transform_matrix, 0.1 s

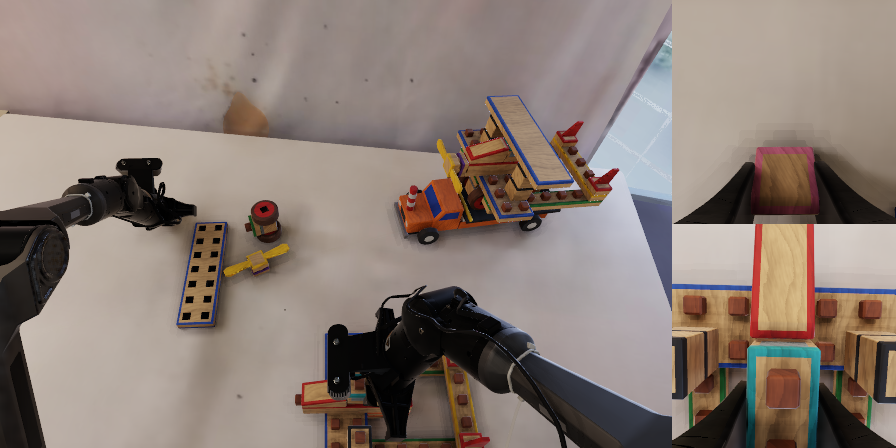R 207 -58 100, -4 25 -97, 99 15 0, 31. L 517 384 23, 50 8 -86, 15 -99 -1, 31. Camera 2 -36 733, 60 8 -79, 13 -99 0
right matrix: -0.145 0.989 -0.042 0.207 0.957 0.151 0.248 -0.058 0.251 -0.004 -0.968 0.100; gripper: 0.031
left matrix: 0.855 0.147 0.497 0.517 0.121 -0.989 0.084 0.384 0.504 -0.012 -0.864 0.023; gripper: 0.031

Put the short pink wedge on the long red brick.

right matrix: -0.144 0.989 -0.045 0.206 0.957 0.151 0.250 -0.057 0.254 -0.007 -0.967 0.098; gripper: 0.000
left matrix: 0.855 0.147 0.497 0.516 0.120 -0.989 0.085 0.384 0.504 -0.013 -0.864 0.037; gripper: 0.000
